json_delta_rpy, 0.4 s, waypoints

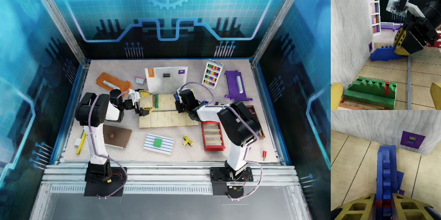R 392 -69 43, 66 30 -69, 38 -92 -3, 13. L 379 103 82, 25 -96 -10, -97 -25 0, 91. Camera -152 -7 942, 48 2 -88, 0 -100 -2

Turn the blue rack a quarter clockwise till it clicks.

{"right": {"position": {"x": 1.4, "y": 4.9, "z": -1.2}, "rotation": {"roll": 0.2, "pitch": 0.2, "yaw": -9.0}, "grip": 0.00}, "left": {"position": {"x": 0.1, "y": 0.0, "z": -0.1}, "rotation": {"roll": 0.0, "pitch": 0.0, "yaw": 0.1}, "grip": 0.99}}
